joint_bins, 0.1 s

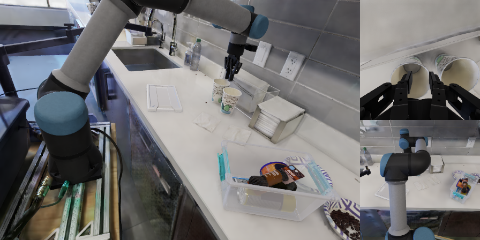R joints -171 -54 66 -100 -95 19, 701 222 153, -2 -9 -100, -17 -98 9, 30. Camera 87 -486 478, 39 73 -57, 91 -39 12

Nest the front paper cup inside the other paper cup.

129 129 127 129 128 129 90
